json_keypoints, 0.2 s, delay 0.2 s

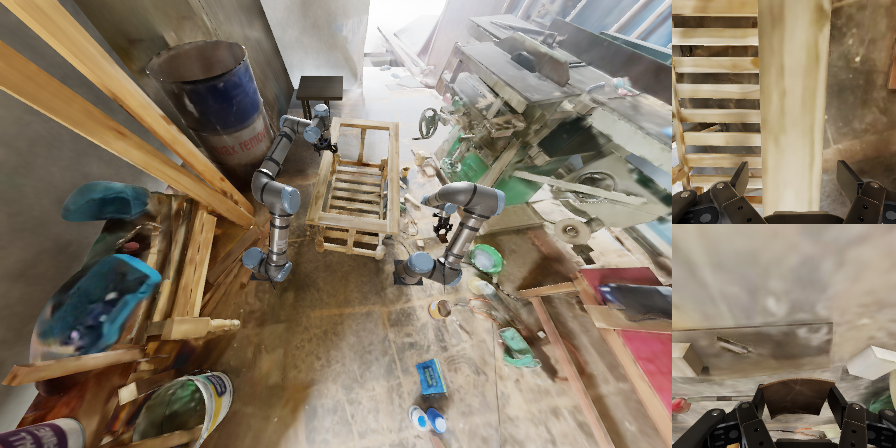R 321 -802 72, -61 -10 -79, 16 -99 0, 66. L 660 80 525, 6 -4 -100, 12 99 -3, 87. Camera -329 -19 1390, 49 2 -87, 3 -100 -1
{"right": {"points": [393.7, -790.1, 166.1, 313.7, -760.1, 71.6, 327.6, -844.6, 71.8]}, "left": {"points": [653.0, 84.4, 644.2, 666.4, 133.3, 522.9, 653.2, 26.7, 526.1]}}

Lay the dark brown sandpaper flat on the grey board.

{"right": {"points": [393.6, -790.0, 159.4, 314.3, -765.2, 65.0, 326.7, -839.5, 65.1]}, "left": {"points": [653.0, 84.2, 644.3, 666.3, 133.1, 523.0, 653.1, 26.5, 526.2]}}
